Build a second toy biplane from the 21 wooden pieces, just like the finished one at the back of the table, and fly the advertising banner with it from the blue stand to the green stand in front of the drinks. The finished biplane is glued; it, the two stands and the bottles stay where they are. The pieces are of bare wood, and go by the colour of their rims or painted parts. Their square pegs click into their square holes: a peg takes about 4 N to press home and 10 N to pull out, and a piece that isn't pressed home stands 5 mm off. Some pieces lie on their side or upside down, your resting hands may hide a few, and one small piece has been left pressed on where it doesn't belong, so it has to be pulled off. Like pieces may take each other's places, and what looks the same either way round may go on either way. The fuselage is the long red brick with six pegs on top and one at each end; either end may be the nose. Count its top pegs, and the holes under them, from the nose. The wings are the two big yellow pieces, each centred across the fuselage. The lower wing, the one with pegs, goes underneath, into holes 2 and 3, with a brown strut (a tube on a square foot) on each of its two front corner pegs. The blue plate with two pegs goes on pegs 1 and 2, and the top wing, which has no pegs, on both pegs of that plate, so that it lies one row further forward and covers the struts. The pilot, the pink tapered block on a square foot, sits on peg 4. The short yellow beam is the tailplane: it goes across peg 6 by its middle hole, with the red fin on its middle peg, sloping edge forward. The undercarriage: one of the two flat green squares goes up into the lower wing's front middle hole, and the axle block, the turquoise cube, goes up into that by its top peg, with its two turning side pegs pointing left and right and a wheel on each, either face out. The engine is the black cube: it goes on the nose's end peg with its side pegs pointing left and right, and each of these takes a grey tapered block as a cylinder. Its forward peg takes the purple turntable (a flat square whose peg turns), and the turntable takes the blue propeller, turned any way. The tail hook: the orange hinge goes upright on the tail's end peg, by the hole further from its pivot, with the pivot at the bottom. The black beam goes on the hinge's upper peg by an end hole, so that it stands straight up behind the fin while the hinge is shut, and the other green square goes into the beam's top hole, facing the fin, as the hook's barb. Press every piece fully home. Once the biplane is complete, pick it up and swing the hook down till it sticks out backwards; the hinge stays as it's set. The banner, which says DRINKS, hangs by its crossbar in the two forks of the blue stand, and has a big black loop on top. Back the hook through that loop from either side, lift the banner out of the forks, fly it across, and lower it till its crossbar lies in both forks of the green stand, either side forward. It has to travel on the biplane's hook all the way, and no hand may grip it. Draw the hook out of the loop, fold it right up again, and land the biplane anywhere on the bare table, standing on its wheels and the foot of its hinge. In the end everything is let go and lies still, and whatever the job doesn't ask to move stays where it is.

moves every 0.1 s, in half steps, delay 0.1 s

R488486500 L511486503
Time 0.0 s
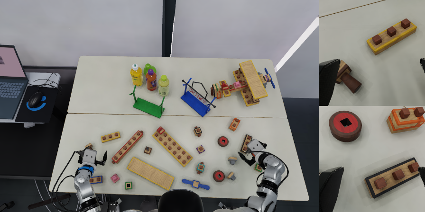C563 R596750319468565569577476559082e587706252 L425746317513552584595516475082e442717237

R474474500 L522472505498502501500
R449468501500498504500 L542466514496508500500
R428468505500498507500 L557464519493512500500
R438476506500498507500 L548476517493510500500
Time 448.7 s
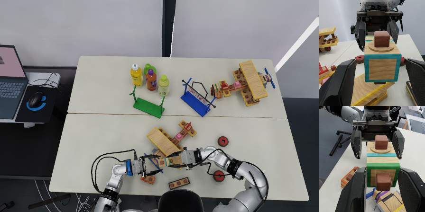C563 R501721292403521491487481597031e582693271 L504721294599495513513518403049e444719244

L518502503500500500500
L515502502
L508502502500500500467
L503502501501500502467
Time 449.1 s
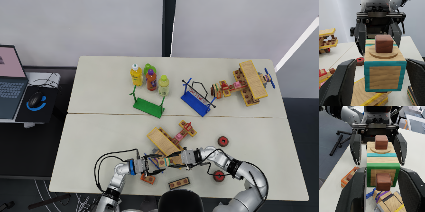C563 R501721292403521491487481597031e582693271 L506721295599494513514518403043e445720245

L500502500501500502479
L502502499501500502486
L502502499501500502486
L502500499500500500486
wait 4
R500500500500500500519
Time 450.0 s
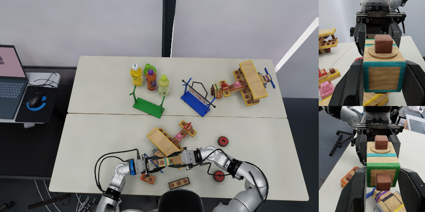C563 R501721292403521491487481597031e582693271 L506721295599494513514518403031e445720245

R500500500500500500519
R500500500500500500514
hold
hold
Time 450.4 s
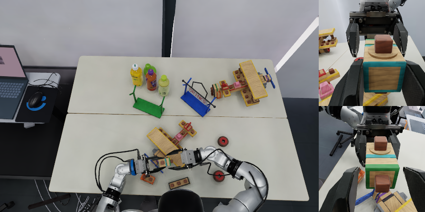C563 R501721292403521491487481597049e582693271 L507721294599495513513518403031e445720245

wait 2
R522498501
R542496503503500501500
R563504511506502494500
R572514517507504489500
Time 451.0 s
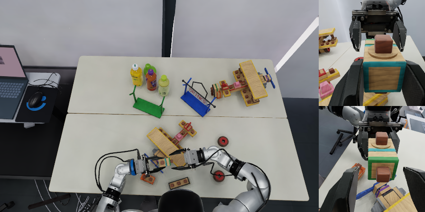C563 R506721292403522491486480597049e583692270 L507722295599495513513518403031e445720245

R559516515506502487500
R561524512507502484525
R567534510508500479525
R580540512508502474514
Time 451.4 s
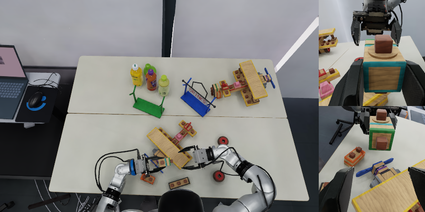C563 R517724294405530492485477596066e586690266 L507721295599495513514518403031e445720245

R556530508506500482500
R558532502503500482500
R564538498504500479500
R579546498505500474500
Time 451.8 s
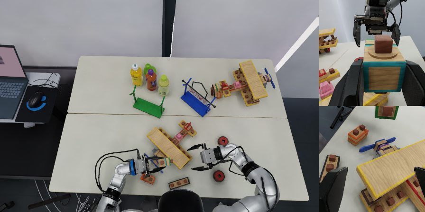C563 R527729295409541493481475595073e587689264 L507721295599495513514518403031e445720245

R558534499502500480500
R560534494501500478500
R569538490499500475500
R584546488500500469500
